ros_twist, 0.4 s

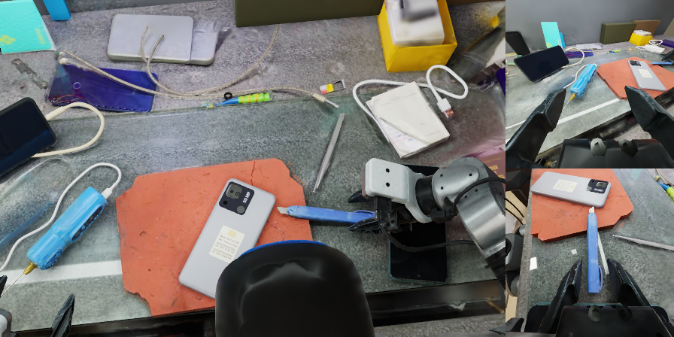R 253 -130 20, 13 73 -67, 98 -20 -3, 35. L 165 281 97, 89 -37 -27, -38 -93 1, 82. Camera -68 46 882, 42 -5 -90, -11 -99 0

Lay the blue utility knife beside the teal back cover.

right_twist: {linear: {x: -0.002, y: 0.001, z: -0.021}, angular: {x: 0.01, y: -0.01, z: 0.01}}
right_gripper: {position: 0.030}
left_twist: {linear: {x: 0.000, y: 0.000, z: 0.000}, angular: {x: 0.00, y: 0.00, z: 0.00}}
left_gripper: {position: 0.082}
